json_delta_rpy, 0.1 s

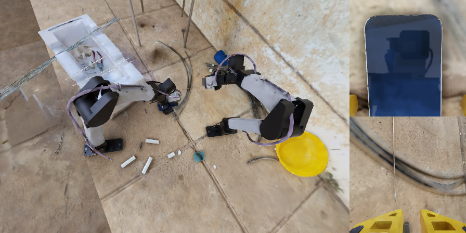R 292 -277 131, 45 50 -74, 81 13 58, 13. L 216 -38 13, 7 -33 -94, -98 -21 1, 86. Camera -82 24 702, 29 -13 -95, -15 -98 9

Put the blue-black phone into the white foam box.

{"right": {"grip": 0.15}, "left": {"position": {"x": -0.3, "y": 0.6, "z": -0.9}, "grip": 0.92}}
